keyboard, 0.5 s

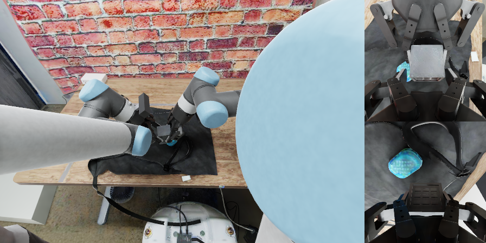R -64 543 434, -49 87 -9, 19 0 -98, 49. L -103 529 428, 56 82 11, 19 0 -98, 65. Camera 654, -1 73 68, 100 1 0

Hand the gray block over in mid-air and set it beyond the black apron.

R> x40 L> f1 s2 x15
